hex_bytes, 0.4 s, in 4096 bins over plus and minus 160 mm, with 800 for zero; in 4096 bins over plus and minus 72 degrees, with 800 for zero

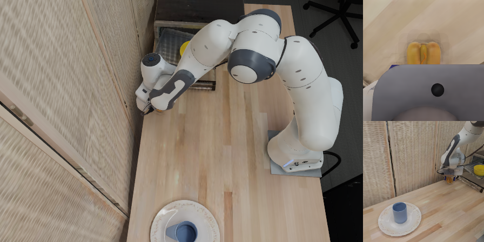R -108 1097 657, 0 100 0, -66 0 -75, 70. Camera 1127, 0 89 45, 100 0 0

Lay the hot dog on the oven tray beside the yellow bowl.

7FE8038247FF8027FBD2B
